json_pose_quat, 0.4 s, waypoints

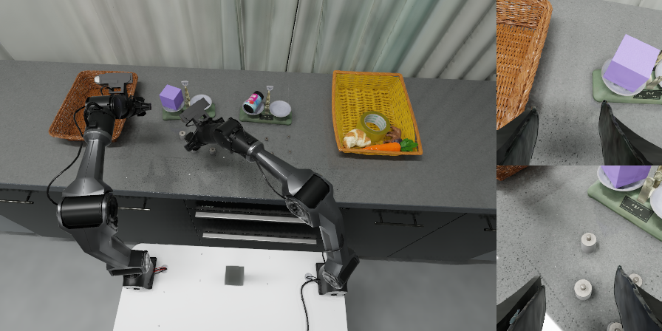R 380 144 122, 47 54 -70, 76 -65 0, 50. L 444 337 174, 71 8 -71, 10 -99 -1, 50. Camera -174 -18 882, 51 -1 -86, 2 -100 2
{"right": {"position": [0.380, 0.144, 0.122], "rotation": [0.163, -0.838, -0.382, -0.353], "gripper": 0.050}, "left": {"position": [0.444, 0.337, 0.174], "rotation": [0.022, -0.922, -0.046, -0.383], "gripper": 0.050}}

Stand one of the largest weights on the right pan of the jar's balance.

{"right": {"position": [0.389, 0.158, 0.109], "rotation": [0.162, -0.839, -0.383, -0.352]}, "left": {"position": [0.444, 0.337, 0.173], "gripper": 0.049}}
